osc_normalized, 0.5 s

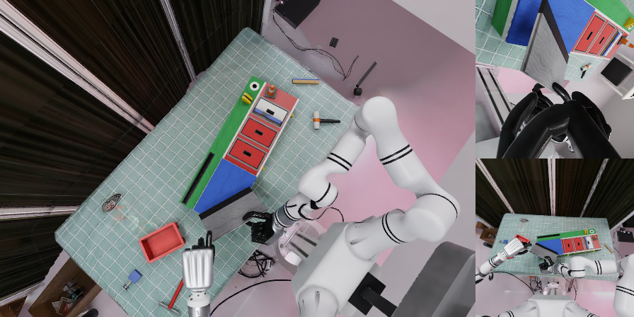R 309 65 203, 88 20 -43, -47 32 -82, 6, tips -19 95 114, -41 100 144, -31 77 82, -45 76 74, -65 69 67. L 347 168 290, -2 -70 -72, 56 -60 57, 39, tips 21 92 122, 46 122 145, 39 79 96, 49 70 65, 58 73 48. Camera 351 26 1123, 10 -11 -99, -77 -63 -1

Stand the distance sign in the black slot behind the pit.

[-0.041, 0.150, 0.033, 0.083, 0.166, -0.239, 1.00, 0.000, 0.000, 0.000, 0.000, 0.000, 0.000, 0.000, 0.000, 0.000, 0.000, 0.000, 0.000, 0.000, 0.000, 0.000, -0.154, 0.081, -0.251, -0.060, -0.095, -0.100, 0.25, 0.000, 0.000, 0.000, 0.000, 0.000, 0.000, 0.000, 0.000, 0.000, 0.000, 0.000, 0.000, 0.000, 0.000, 0.000]
